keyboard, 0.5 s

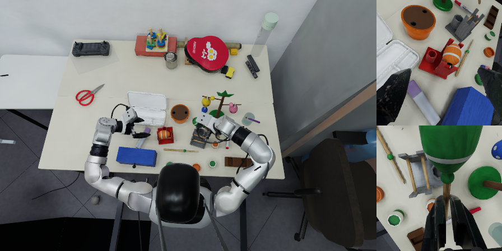R 95 874 311, -26 95 20, 44 -7 89, 7. L -195 853 314, 80 57 17, 40 -29 -87, 83. Camera 1004, 0 94 35, 100 0 0

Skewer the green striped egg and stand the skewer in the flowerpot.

R> a31 r8 w37 i10 e8 j15 x7
